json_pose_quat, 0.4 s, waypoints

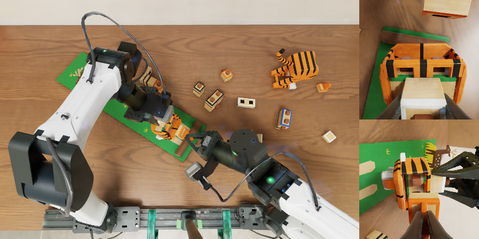R 216 3 186, 46 78 -43, 17 40 90, 5. L 283 92 163, -23 -49 -84, -92 39 2, 31. Camera 65 33 784, 33 -1 -95, -1 -100 0
{"right": {"position": [0.216, 0.003, 0.186], "rotation": [0.158, 0.200, 0.822, 0.510], "gripper": 0.005}, "left": {"position": [0.283, 0.092, 0.163], "rotation": [0.239, 0.530, -0.800, 0.148], "gripper": 0.031}}

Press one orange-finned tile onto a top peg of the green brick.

{"right": {"position": [0.213, 0.002, 0.178], "rotation": [0.147, 0.209, 0.827, 0.501], "gripper": 0.000}, "left": {"position": [0.284, 0.092, 0.163], "rotation": [0.240, 0.529, -0.800, 0.149], "gripper": 0.000}}
